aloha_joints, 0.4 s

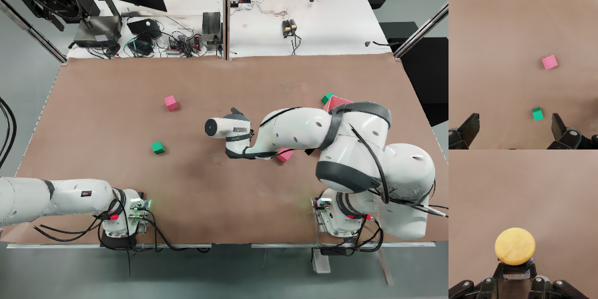R joints 75 39 -17 -103 -28 125 126, 394 -79 44, 38 -45 -81, -71 -70 6, 32. L joints 2 -9 -7 -90 0 85 -8, 503 491 555, 5 2 -100, 7 -100 -1, 85. Camera -52 20 935, 35 1 -94, 0 -100 -1
[0.037, -0.164, -0.125, -1.572, 0.000, 1.483, -0.144, 1.00, 1.303, 0.688, -0.300, -1.804, -0.491, 2.182, 2.200, 0.37]

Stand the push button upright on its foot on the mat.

[0.037, -0.164, -0.125, -1.572, 0.000, 1.483, -0.144, 1.00, 1.374, 0.780, -0.354, -1.720, -0.572, 2.105, 2.295, 0.00]
